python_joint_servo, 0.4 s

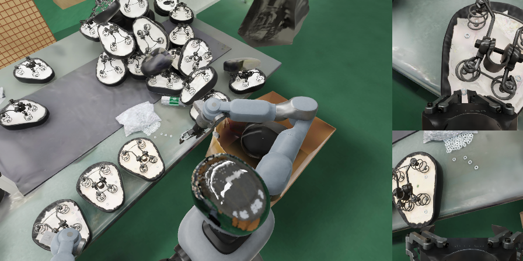R joints 24 16 -58 117 160 -34 58, 437 -214 204, 26 30 -92, -12 -93 -34, 102. L joints 150 6 -94 -106 -137 13 -54, 429 495 65, 32 24 -92, 59 -81 -1, 12. Camera -49 150 1228, 42 -36 -84, -65 -76 0
right.servo_j([0.427, 0.275, -1.004, 2.036, 2.786, -0.599, 1.013])
right.gripper.move(0.102)
left.servo_j([2.612, 0.112, -1.636, -1.846, -2.388, 0.226, -0.935])
left.gripper.move(0.012)

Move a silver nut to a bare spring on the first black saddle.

right.gripper.move(0.103)
left.servo_j([2.605, 0.101, -1.643, -1.859, -2.392, 0.225, -0.949])
left.gripper.move(0.024)
